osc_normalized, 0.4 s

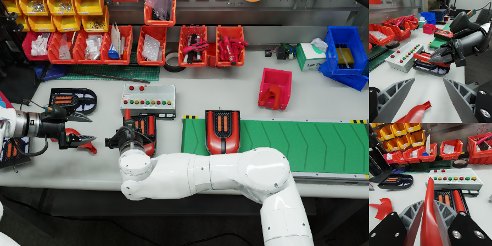R 564 194 94, 84 24 -48, 18 -97 -18, 20. L 535 302 137, 24 -77 -59, -96 -29 -1, 59. Camera -9 -12 965, 56 2 -83, -2 -100 -4

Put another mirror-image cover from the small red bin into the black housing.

[-0.006, 0.033, -0.083, 0.000, -0.010, 0.011, 0.89, 0.000, 0.000, 0.000, 0.000, 0.000, 0.000, -0.48]
